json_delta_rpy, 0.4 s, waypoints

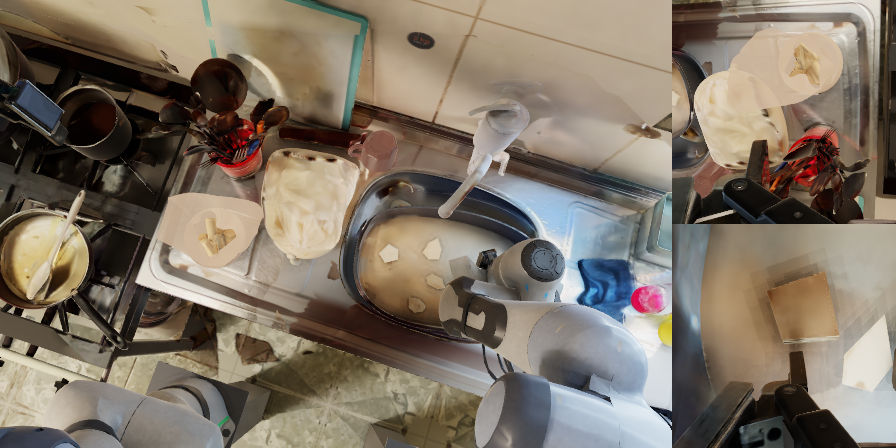R 420 -259 140, -1 0 -100, 85 53 -1, 48. L 332 435 694, -10 -23 -97, 0 97 -23, 88. Camera 186 -1 1368, 22 7 -97, 30 -95 0

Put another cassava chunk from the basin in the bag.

{"right": {"position": {"x": 10.4, "y": -1.0, "z": -10.8}, "rotation": {"roll": 0.0, "pitch": -0.4, "yaw": -0.4}, "grip": 0.10}, "left": {"position": {"x": 0.0, "y": -0.2, "z": 0.2}, "rotation": {"roll": -0.1, "pitch": 0.0, "yaw": 0.0}}}
